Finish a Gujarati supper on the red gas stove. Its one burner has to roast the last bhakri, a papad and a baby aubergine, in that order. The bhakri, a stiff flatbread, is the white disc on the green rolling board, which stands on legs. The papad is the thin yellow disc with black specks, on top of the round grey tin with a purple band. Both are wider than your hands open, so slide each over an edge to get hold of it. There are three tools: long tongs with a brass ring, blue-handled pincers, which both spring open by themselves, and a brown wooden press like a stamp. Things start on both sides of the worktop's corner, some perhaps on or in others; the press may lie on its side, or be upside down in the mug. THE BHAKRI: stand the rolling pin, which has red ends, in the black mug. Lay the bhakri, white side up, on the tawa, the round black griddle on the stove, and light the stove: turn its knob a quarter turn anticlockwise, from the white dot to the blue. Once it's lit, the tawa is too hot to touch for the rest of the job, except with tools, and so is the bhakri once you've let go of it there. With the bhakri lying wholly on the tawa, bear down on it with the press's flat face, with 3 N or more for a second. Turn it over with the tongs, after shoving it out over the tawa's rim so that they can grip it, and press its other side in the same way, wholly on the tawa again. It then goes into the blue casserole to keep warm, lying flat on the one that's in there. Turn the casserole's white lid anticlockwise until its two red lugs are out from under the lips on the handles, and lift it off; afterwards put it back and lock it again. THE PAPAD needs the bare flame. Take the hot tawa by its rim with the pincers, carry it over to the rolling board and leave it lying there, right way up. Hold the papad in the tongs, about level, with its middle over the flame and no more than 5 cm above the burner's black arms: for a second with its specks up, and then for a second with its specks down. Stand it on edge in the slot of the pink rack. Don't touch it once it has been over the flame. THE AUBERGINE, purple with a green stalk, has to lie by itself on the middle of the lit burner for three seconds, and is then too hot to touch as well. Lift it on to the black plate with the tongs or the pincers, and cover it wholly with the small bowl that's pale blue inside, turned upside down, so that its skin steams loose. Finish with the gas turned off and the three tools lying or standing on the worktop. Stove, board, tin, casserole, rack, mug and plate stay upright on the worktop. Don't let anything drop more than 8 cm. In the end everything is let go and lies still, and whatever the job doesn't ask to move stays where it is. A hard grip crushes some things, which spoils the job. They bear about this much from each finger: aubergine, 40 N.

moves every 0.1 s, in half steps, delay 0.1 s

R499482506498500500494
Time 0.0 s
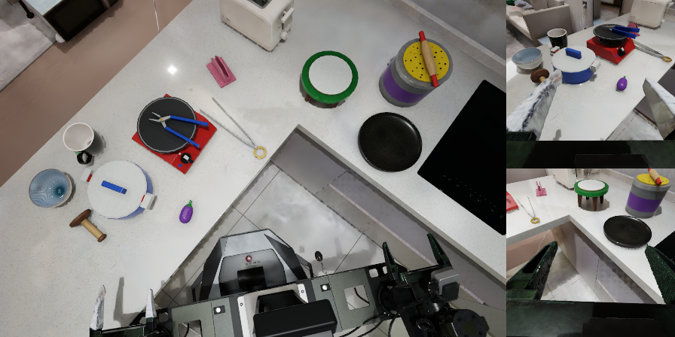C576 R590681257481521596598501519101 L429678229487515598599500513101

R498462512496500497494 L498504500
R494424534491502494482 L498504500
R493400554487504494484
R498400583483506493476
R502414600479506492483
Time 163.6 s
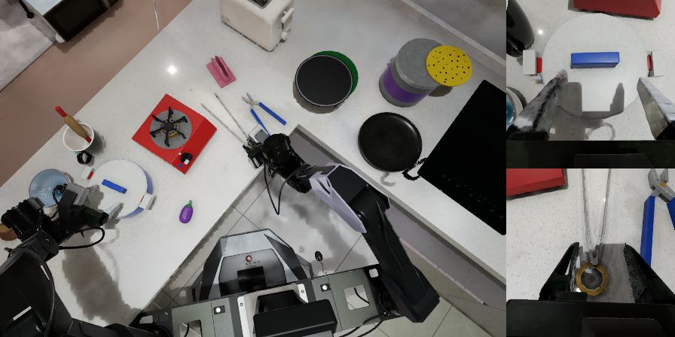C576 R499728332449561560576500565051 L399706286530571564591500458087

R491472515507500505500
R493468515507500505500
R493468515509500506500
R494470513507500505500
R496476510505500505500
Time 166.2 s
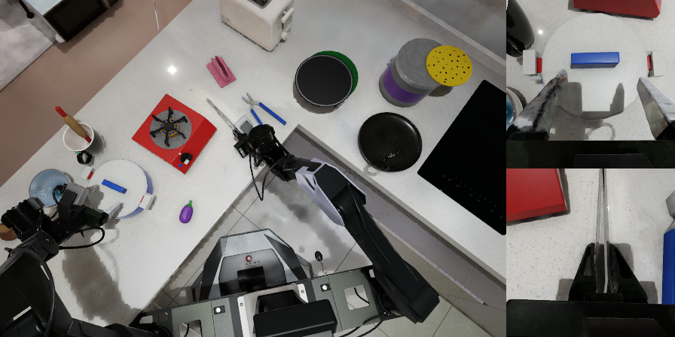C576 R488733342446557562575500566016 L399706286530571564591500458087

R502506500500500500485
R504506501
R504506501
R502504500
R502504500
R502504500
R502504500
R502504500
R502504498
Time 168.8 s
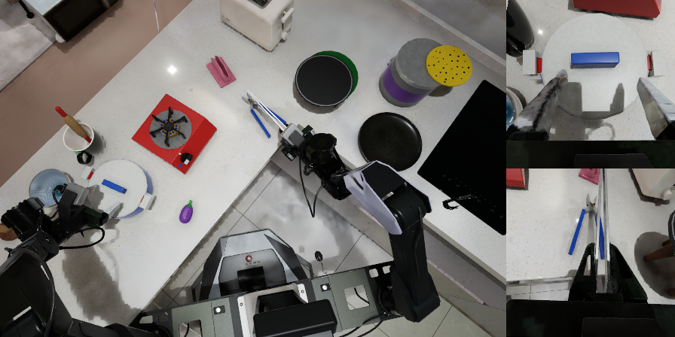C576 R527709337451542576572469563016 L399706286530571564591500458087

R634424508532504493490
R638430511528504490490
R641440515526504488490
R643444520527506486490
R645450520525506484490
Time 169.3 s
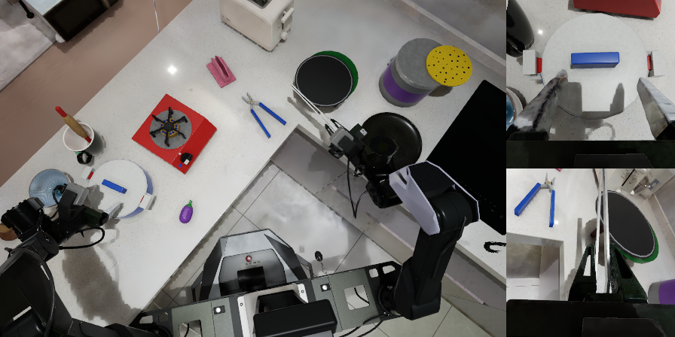C576 R559700337454533583566451556016 L399706286530571564591500458087

R645454520523506484490
R647454520525506484490
R649454519525506482490
R649458519524506480490
R649460521524506480490
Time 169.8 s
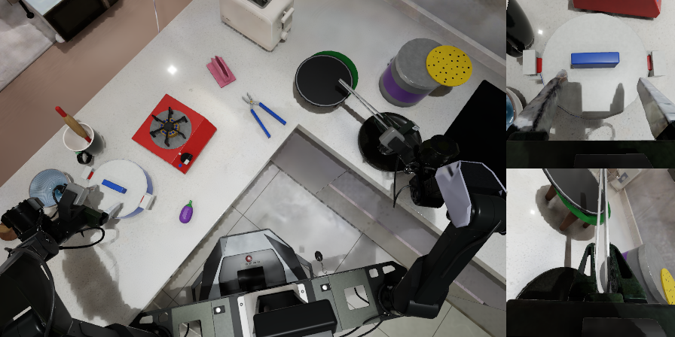C576 R592695340459527587558434548016 L399706286530571564591500458087

R649464521521506481490
R649466519521504481490
R649468517522504479490
R649470517520506479490
R648472514520504479490
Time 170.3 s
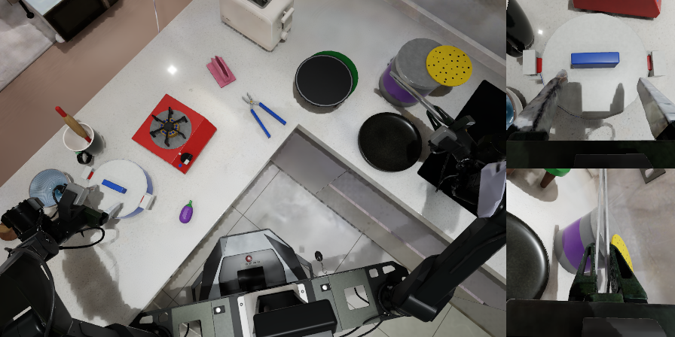C576 R627690343464520591548420536016 L399706286530571564591500458087

R646472514520504477490
R648474514520504477490
R644476514520502479490
R644478514520502479490
R644482512518504479490
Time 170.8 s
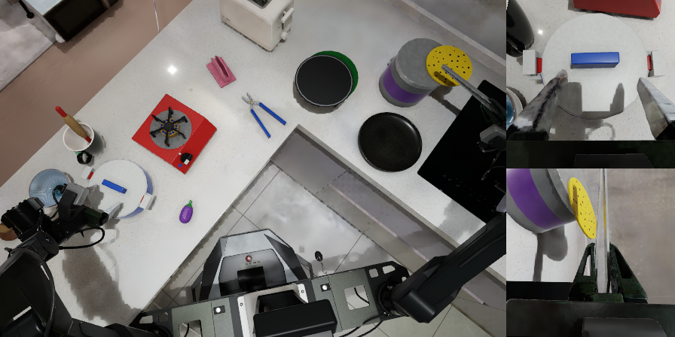C576 R661685346468511594534409523016 L399706286530571564591500458087

R640488509518504477490
R635494506518502477490
R593536489518502466490
R556578471517504456490
R521584471512504465490
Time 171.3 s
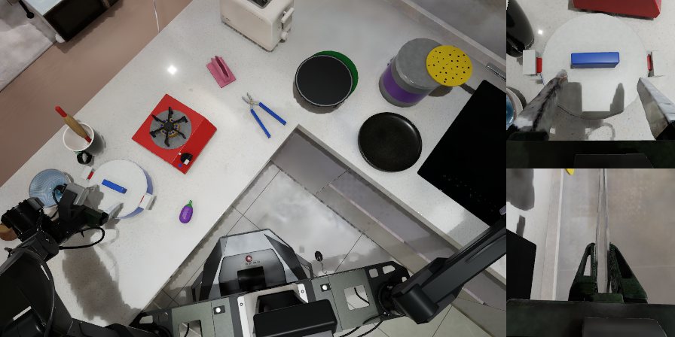C576 R689685346473504596511401507016 L399706286530571564591500458087

R502566476508504477490
R493522491507500485514
R494488501506500491508
R495474505506498491500
R495470507505498493500
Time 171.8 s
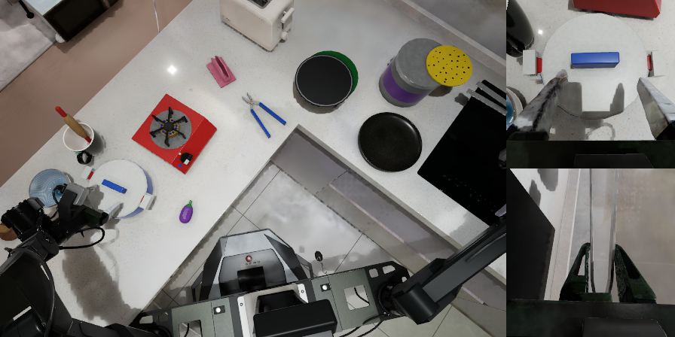C576 R691700341475505597500400505026 L399706286530571564591500458087

R495472507505498493500
R495472507505498493500
R495476507505498495507
R495484505
R495494503
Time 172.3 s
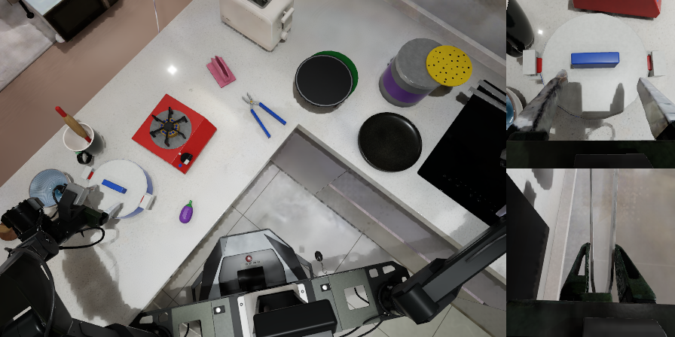C576 R691697341475504597497400503026 L399706286530571564591500458087

hold
hold
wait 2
R486498514
R469498529
R453498539
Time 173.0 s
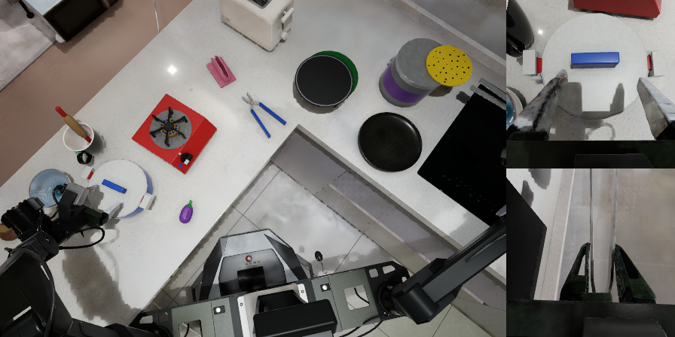C576 R691696342476503597497400502026 L399706286530571564591500458087

R448496542
R451496541
R455498537
R463498528
R472500520
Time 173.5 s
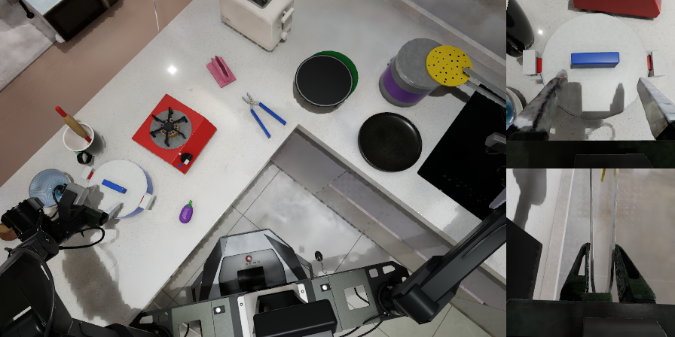C576 R681696351476503597497400502026 L399706286530571564591500458087

R486500510
R495500505
R500502502498502500490
hold
R498500502500500500477
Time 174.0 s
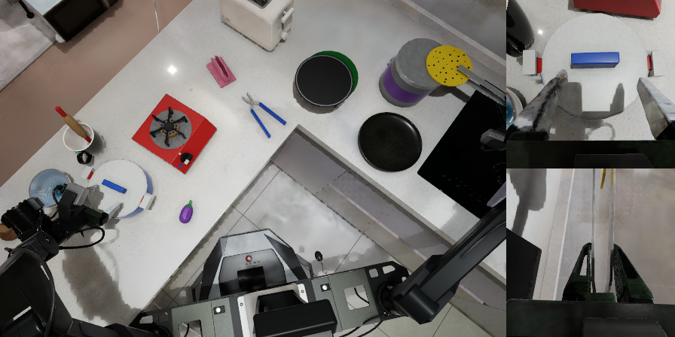C576 R679696352476503597496400503021 L399706286530571564591500458087

R496500501500500500480
R496504501500500500484
R498502502500500500484
R498502502500500500484
hold
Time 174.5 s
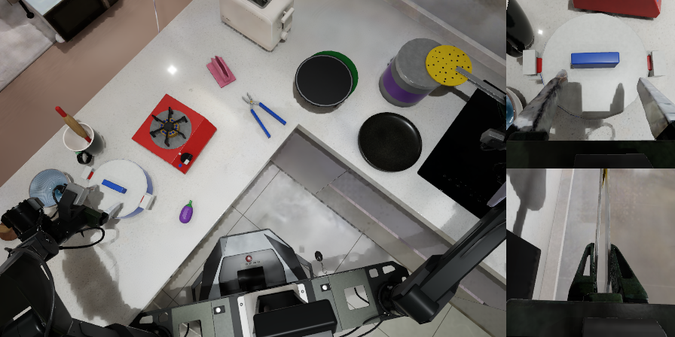C576 R678696353476503597497400503016 L399706286530571564591500458087

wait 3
R500488500
R500474500
R476454500500496500490
R452438498500494498490
R405436498502488498490
R371438497504484499490
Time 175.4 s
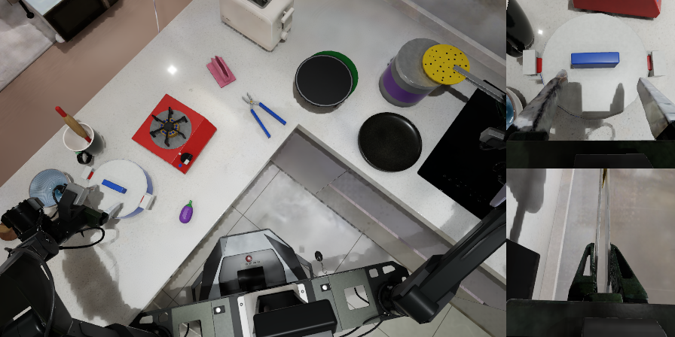C576 R673692352475505597498400505016 L399706286530571564591500458087

R354444498504482499490
R354446498504482499490
R355446496504484499490
R355448494506484499490
R353450494506482499490
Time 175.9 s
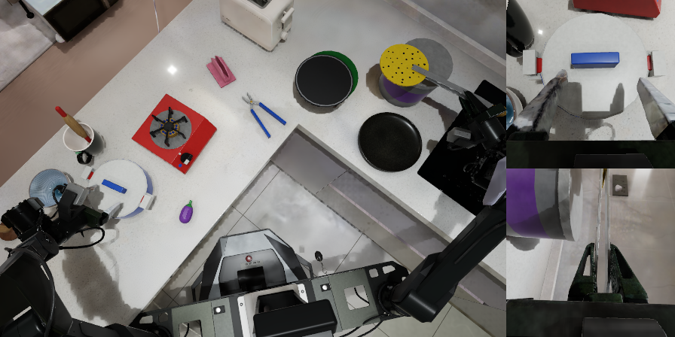C576 R640684351462504592498400504016 L399706286530571564591500458087

R355452494504482499490
R355452494504482501490
R353452492504482501490
R353458492504482501490
R353462492504482501490
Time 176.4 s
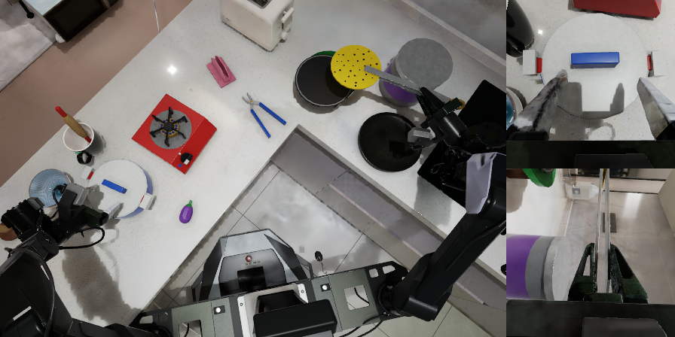C576 R606678350450503587498400503016 L399706286530571564591500458087

R356474490504482501490
R354484490502482502490
R356498490502482502490
R356508490502482502490
R358522491502482502490
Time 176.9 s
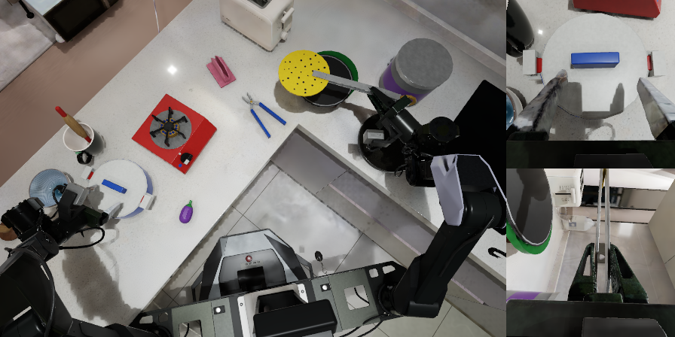C576 R569675349439502579498400501016 L399706286530571564591500458087

R358536491500480502490
R357542493500480502490
R359546493500482502490
R357546493500482502490
R357548493500482502490
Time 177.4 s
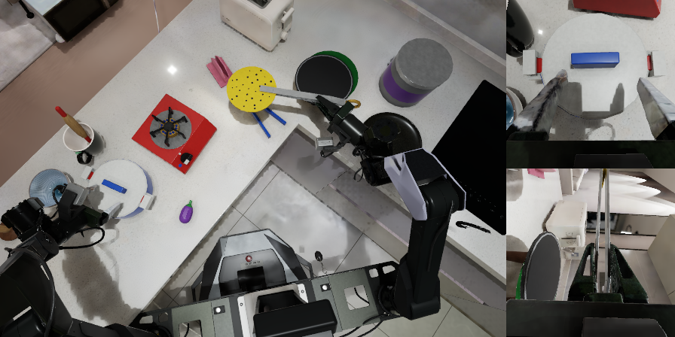C576 R540684347430501571499400500016 L399706286530571564591500458087

R357550493500482502490
R360552491498482502490
R360554491498484502490
R360554491498484502490
R362554491498482502490
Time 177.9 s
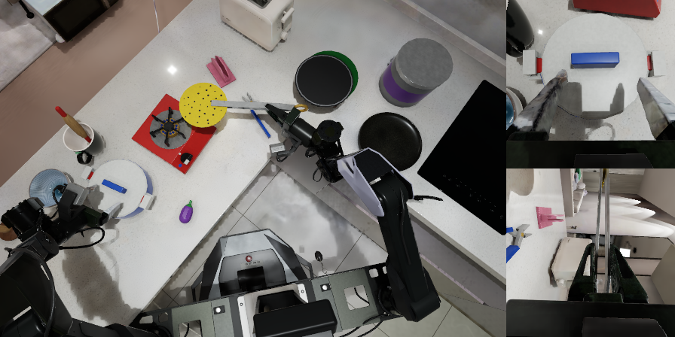C576 R507693346421500562500400500016 L399706286530571564591500458087

R364556490500482502490
R398546493500488502490
R426538492498492500490
R466522498
R489504502
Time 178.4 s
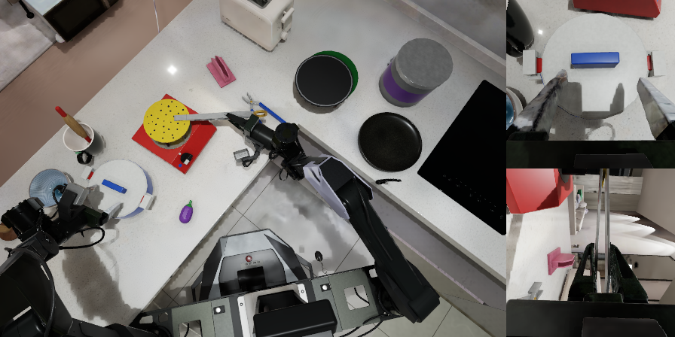C576 R482703344415501553500400501016 L399706286530571564591500458087

R501494506
R501490506
R501490504
R503492505
R504494503
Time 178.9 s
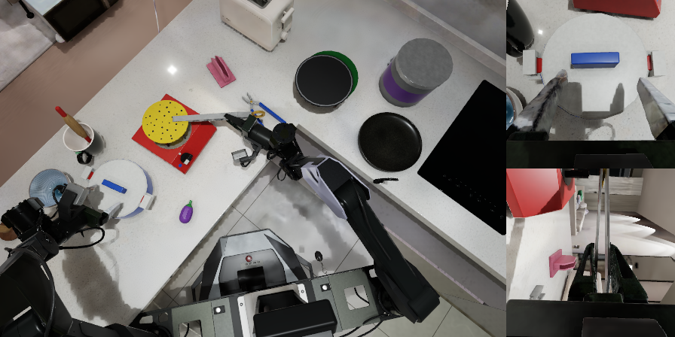C576 R481704344415500553500400500016 L399706286530571564591500458087

R502494502
R500496502
R500496500
hold
hold
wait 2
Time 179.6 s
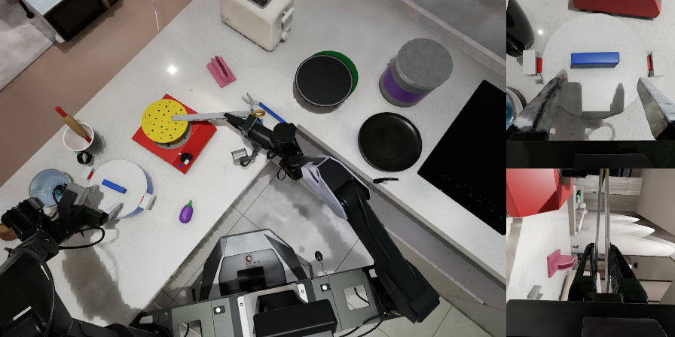C576 R481703344415500553500400500016 L399706286530571564591500458087

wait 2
R503496496486502502490
R506492491471504501490
R511478480445510499490
R511460469425512502490
R507434461420512505490
R507426461420512505490
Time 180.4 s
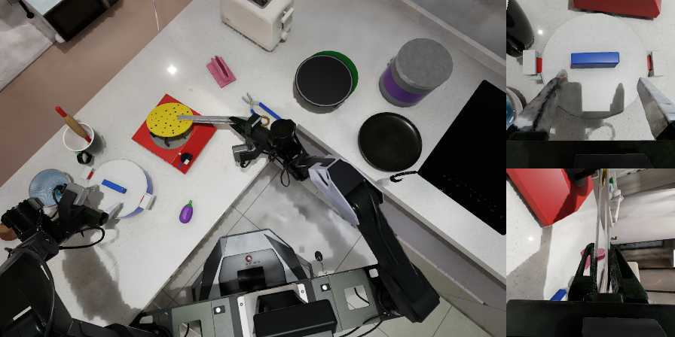C576 R485705341421526555503412547016 L399706286530571564591500458087

R505434458417512509490
R501446458417512513490
R495456459418510515490
R494462461418512515490
R492476464416512517490
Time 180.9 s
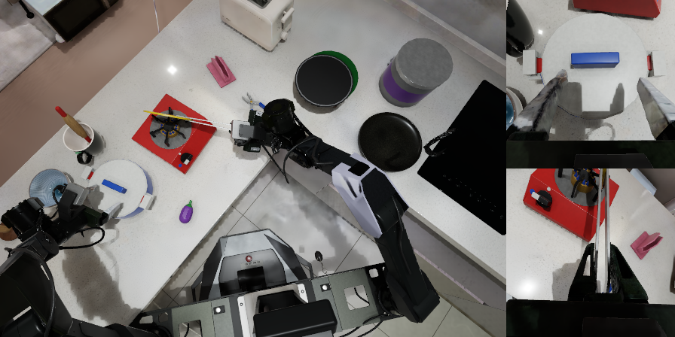C576 R486693329422555529521479595016 L399706286530571564591500458087

R489490466418512521490
R487514469417512523490
R488532472415512522490
R484540475415512524490
R482538477418512527490
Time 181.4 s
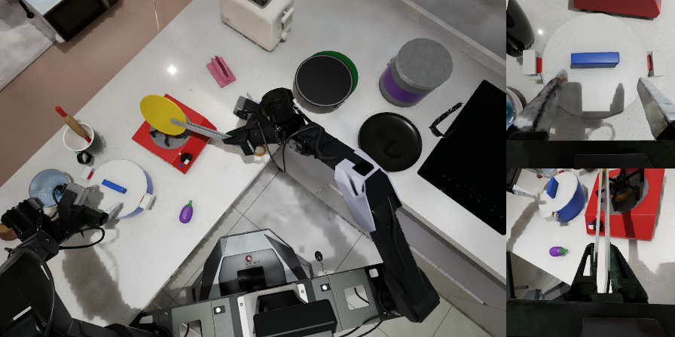C576 R481691320411545499528557577016 L399706286530571564591500458087

R479542478420512531490
R477548478421512536490
R477554478425512536490
R475558478425510536490
R481554481445506527490
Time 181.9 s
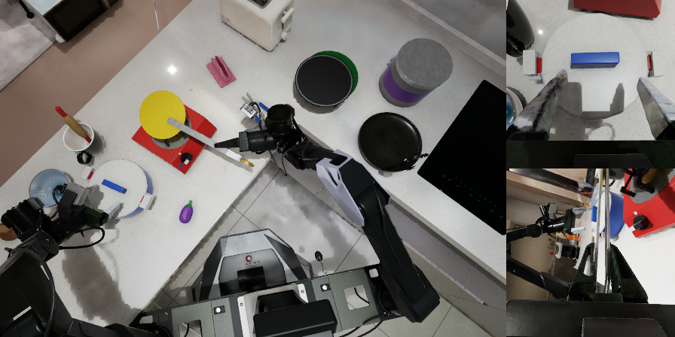C576 R476695317401512492510597522016 L399706286530571564591500458087

R483550479465504518490
R488536484481500507490
R492524489
R497510495
R496502497
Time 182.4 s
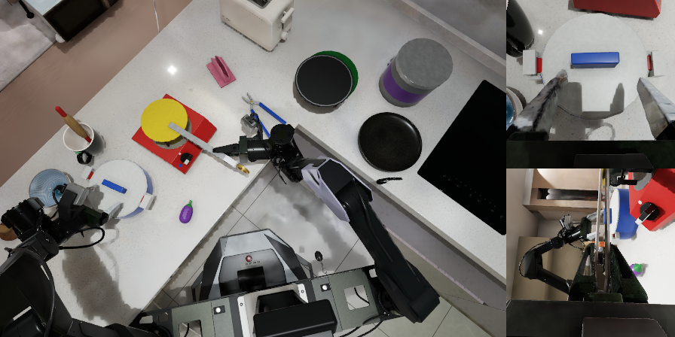C576 R474701315400499494499600499016 L399706286530571564591500458087

R496502497
R497502495
R499504496
R499504496
hold
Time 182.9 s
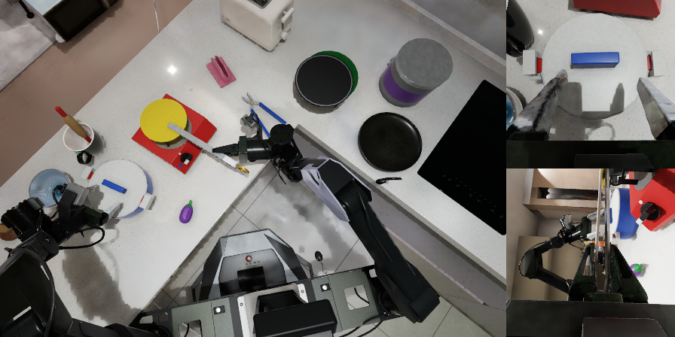C576 R474701315400498494499600499016 L399706286530571564591500458087

hold
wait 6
R500478500 L515490496491498505494
R500458502502500498490 L530480493481498507494
R507448519516506486490 L566452491463498514482
R514444539533512475490 L589436488448498522485
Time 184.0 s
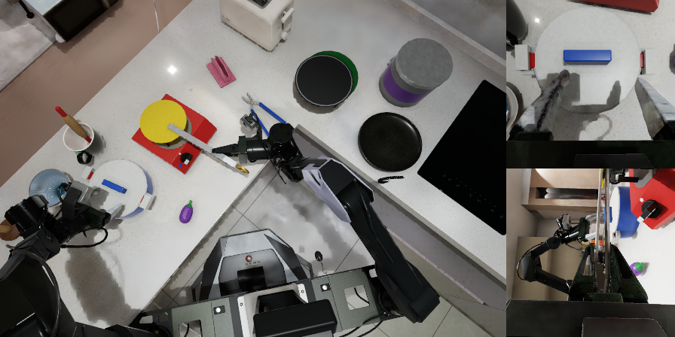C576 R474700315400502493502600501016 L402704284525580555592498461079

R523446557540518468490 L607436491447502524480
R528448565546520465490 L607452493447502524487
R533460570549520461490 L605494489444502519487
R533468570547520461490 L601526490444502517493
R531480568545520461490 L594568485444502519500
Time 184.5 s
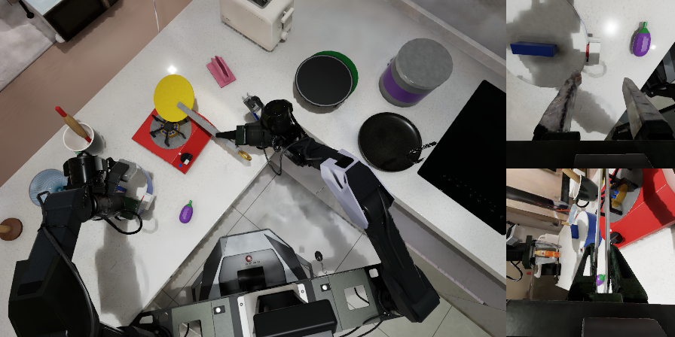C576 R478695327407534514536586535016 L425695280505599511595499467051

R532490566547520461490 L591594487446502519500
R532502564545520461490 L588604484446502518500
R530510562545518461490 L584606483446500518500
R528522561545518459490 L563582488461500514500
R525532559543518459490 L544560493474502508500
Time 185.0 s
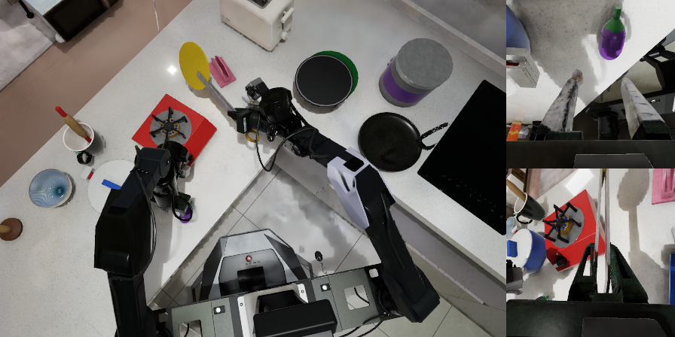C576 R487695344428551548569545556016 L446716275490593466596499471050

R522536550539516462490 L521526497487502504500
R520538548536516465490 L508508501
R518534539529512474490
R515530531519508483490
R515528521510504491490
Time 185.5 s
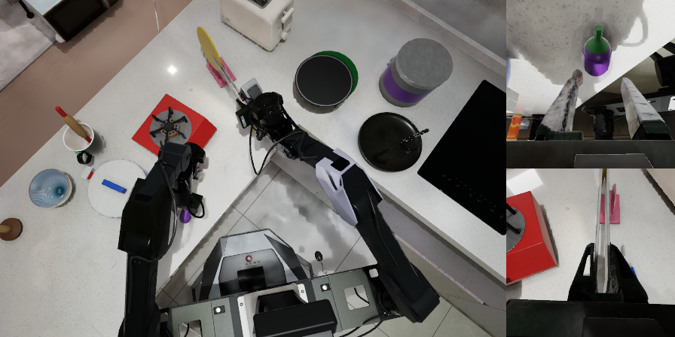C576 R493702356451550572584504554016 L450722275487590458595499470050

R516524515
R516516511
R516510511
R514502511
R511500508
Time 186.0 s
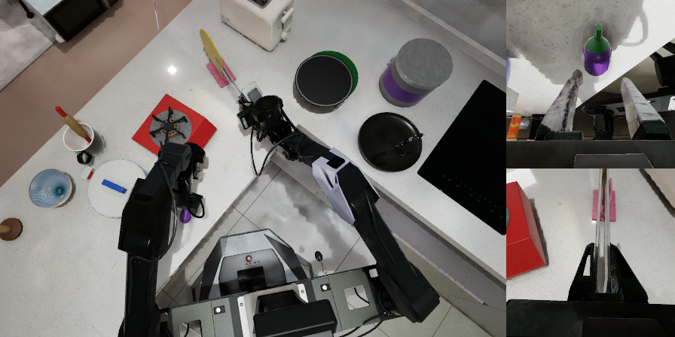C576 R494707358453549573584500554016 L450722275487590458595499470050

R507498507
R507496507
R507496507
R507498507
R507498505
R504498503
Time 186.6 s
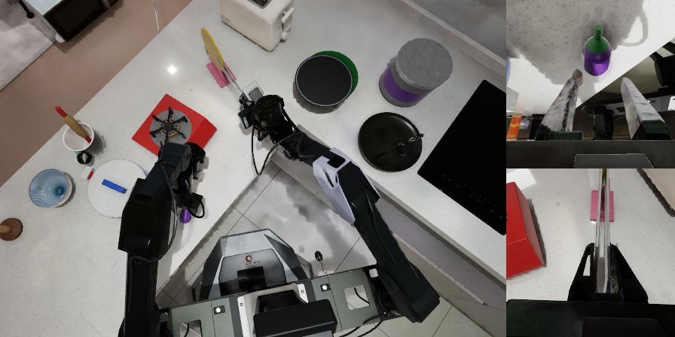C576 R495707358453549573584500554016 L450722275487590458595499470050

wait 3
R502498500
R502500502
R506500503
R507502505
R509502506
R509502506
R507502505
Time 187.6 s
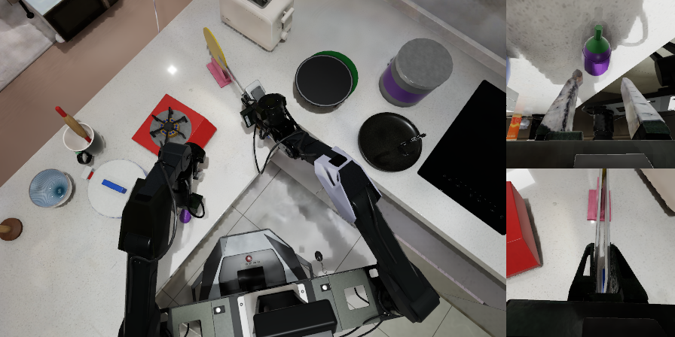C576 R496707359453549573584500554016 L450722275487590458595499470050

R505502505
R504500503
hold
hold
hold
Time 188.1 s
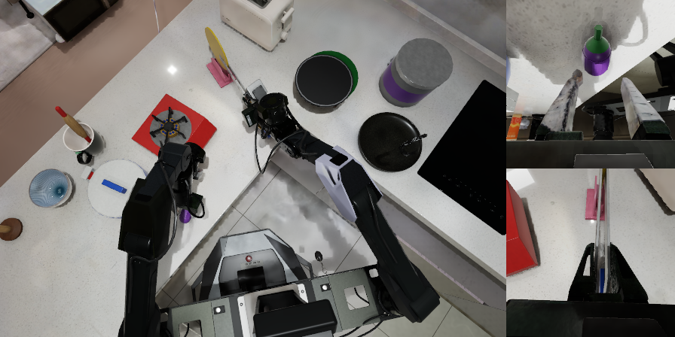C576 R497707360453549574585500553016 L450722275487590458595499470050

hold
hold
hold
R500502500
R500506500
R500514500
